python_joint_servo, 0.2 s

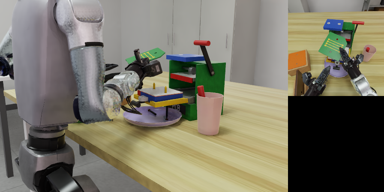R joints -4 -15 41 -17 88 -17 9, 295 8 201, 84 46 29, -34 3 94, 3. L joints 16 48 -45 -29 -97 -24 -31, 214 63 171, 81 -53 26, 35 8 -93, 23. Camera -265 -676 291, 61 76 -22, 78 -62 0
right.servo_j([-0.061, -0.257, 0.713, -0.288, 1.543, -0.291, 0.164])
right.gripper.move(0.003)
left.servo_j([0.272, 0.830, -0.786, -0.505, -1.698, -0.427, -0.536])
left.gripper.move(0.023)

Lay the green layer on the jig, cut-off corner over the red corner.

right.servo_j([-0.058, -0.258, 0.715, -0.292, 1.546, -0.289, 0.162])
right.gripper.move(0.000)
left.servo_j([0.291, 1.039, -0.630, -0.569, -1.742, -0.339, -0.504])
left.gripper.move(0.024)
